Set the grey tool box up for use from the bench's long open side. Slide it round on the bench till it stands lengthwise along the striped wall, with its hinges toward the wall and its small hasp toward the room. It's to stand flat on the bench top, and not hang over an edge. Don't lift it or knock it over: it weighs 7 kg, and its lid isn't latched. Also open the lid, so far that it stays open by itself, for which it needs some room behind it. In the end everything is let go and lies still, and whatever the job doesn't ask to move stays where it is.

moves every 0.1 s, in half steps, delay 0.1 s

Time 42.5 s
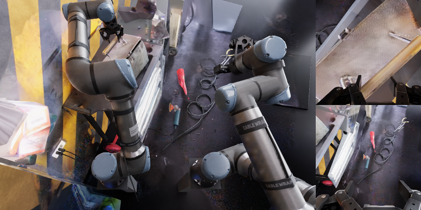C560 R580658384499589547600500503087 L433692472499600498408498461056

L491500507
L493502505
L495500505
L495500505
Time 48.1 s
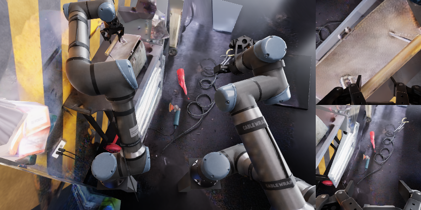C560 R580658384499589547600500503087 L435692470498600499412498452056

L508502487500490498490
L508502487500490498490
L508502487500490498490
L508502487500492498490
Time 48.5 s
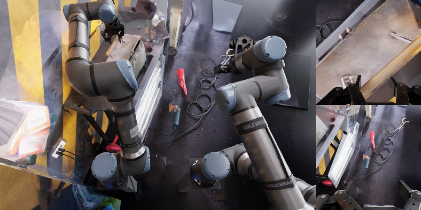C560 R580658384499589547600500503087 L435692470499600499414499448057

L506502489500492498490
L508502489500492498490
L508502489500492498490
L508502489500492498490
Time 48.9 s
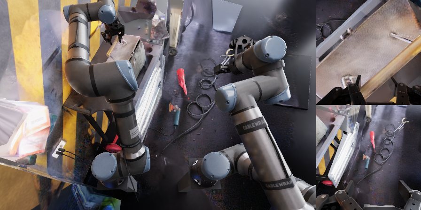C560 R580658384499589547600500503087 L436692469499600500416499446057

L508500489500492498490
L508500489498492498490
L505500491498494498490
L505500491498494500490
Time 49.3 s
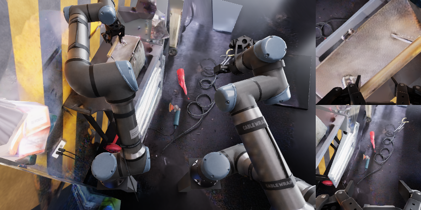C560 R580658384499589547600500503087 L436692468499600500417499444058

L506500489500494500490
L506500489500492500490
L505500491500494500490
L505500491
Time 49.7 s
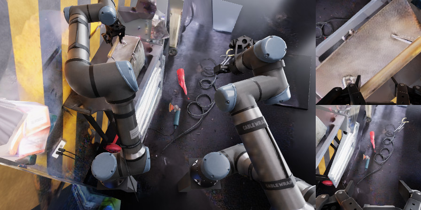C560 R580658384499589547600500503087 L437693467499600500418499442058

L505500493
L505498495
L503498494
L503498494
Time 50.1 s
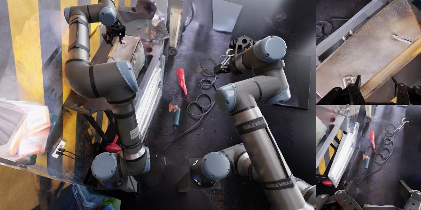C560 R580658384499589547600500503087 L437693467499600500419499442058

L503498494
L503498494
L503498494
L503498494
L503498494
L503498494
L503498494
L503498494
L505500495500504498514
L507502495500508498508
L507508491500522498508
L508510487500536500509
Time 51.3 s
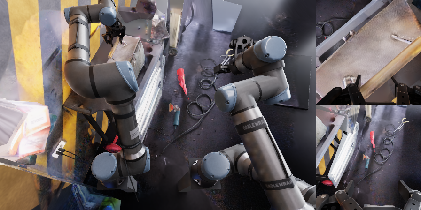C560 R580658384499589547600500503087 L437693467500600500418500443058

L505512478500550500509
L500510472500562500500
L497510461498572500500
L494508455498578500500
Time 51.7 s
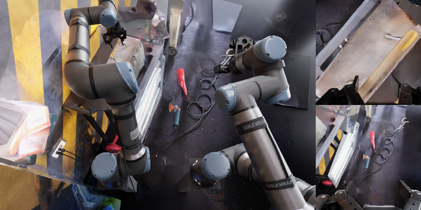C560 R580658384499589547600500503087 L438694465500600500409500459067

L491504450498580500500
L489504446500580500500
L489502448500574500500
L491502450500570500500
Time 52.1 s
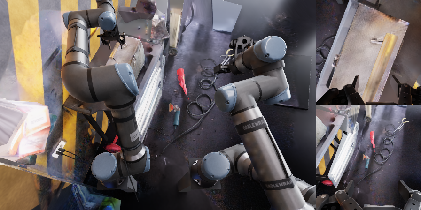C560 R580658384499589547600500503087 L437694459500600500400500491067

L491502458500556500500
L494502467498544500500
L497502477498528500500
L498502484498516500500
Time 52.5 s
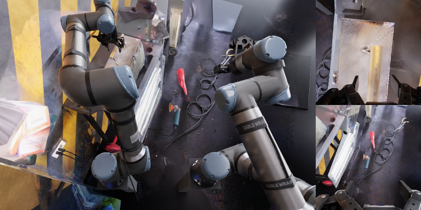C560 R580658384499589547600500503087 L436694454499600500401499516067

L499502490498508500500
L501502492
L501502494
L501504494
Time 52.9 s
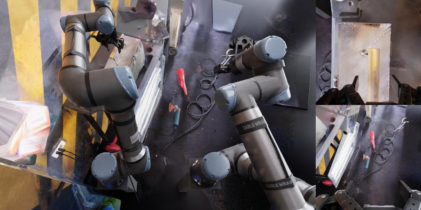C560 R580658384499589547600500503087 L436694453499600500402499521067

L501502496
L501502496
hold
hold
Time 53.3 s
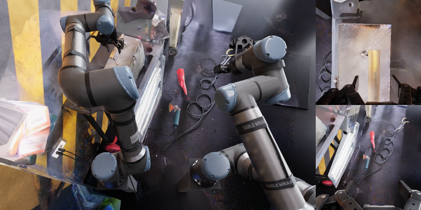C560 R580658384499589547600500503087 L436695453499600499402500521067

hold
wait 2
L500500498502500500460
L499500496502500500460
L499500496502500500460
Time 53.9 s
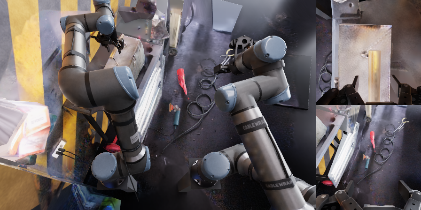C560 R580658384499589547600500503087 L436695452500600499402500521067

hold
L500500498500500500460
L500500500500500500461
L500500500500500500473
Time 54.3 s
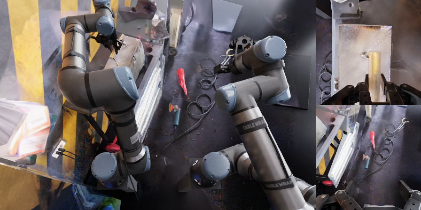C560 R580658384499589547600500503087 L436695452500600500402500521027

L500500500500500500473
L492496501500500498477
L486490502498500498476
L475484505499502496476
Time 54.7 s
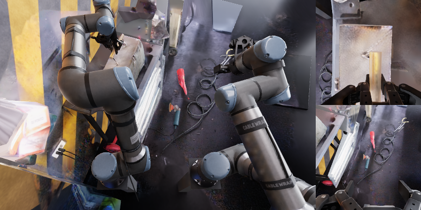C560 R580658384499589547600500503087 L436695452500600500402500521024

L467480506499500494490
L458476509499500494490
L454478510499500494490
L458482509
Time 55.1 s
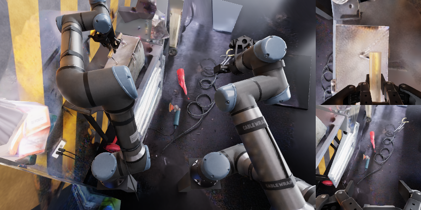C560 R580658384499589547600500503087 L433693452503600499402503522023

L458484510499500494490
L456486510497500494490
L456488510497500494490
L452490512497500494490
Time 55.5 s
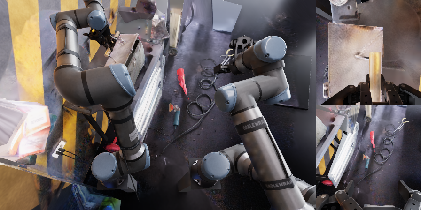C560 R580658384499589547600500503087 L429690453506600499403506522023

L450492511499500494490
L450494511499500494490
L450498513499500494490
L448502513497500492490
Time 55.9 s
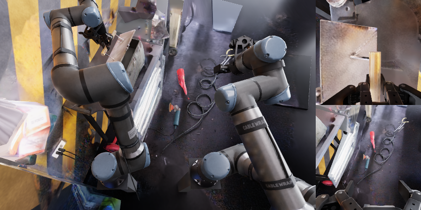C560 R580658384499589547600500503087 L424689454509600498403509522023

L450504513497500492490
L450508513499500494490
L450512513
L452514512499500496490
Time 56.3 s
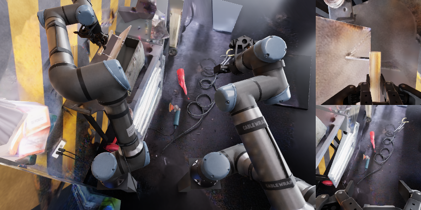C560 R580658384499589547600500503087 L418689456512599497403513522023

L454518512
L458520510
L462520509
L469520508
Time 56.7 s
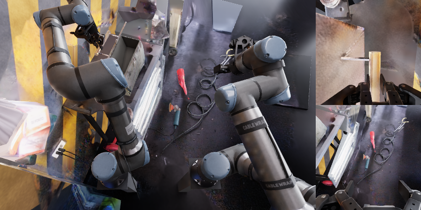C560 R580658384499589547600500503087 L413691457514599497404514522023

L471520508
L475520507
L477520507
L479520507
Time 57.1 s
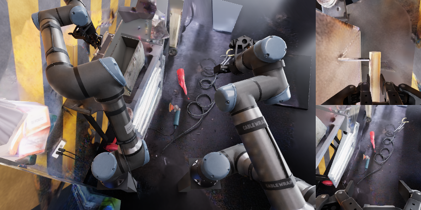C560 R580658384499589547600500503087 L410693458514599497404514522023

L481518506
L485516506
L485514504
L487514504
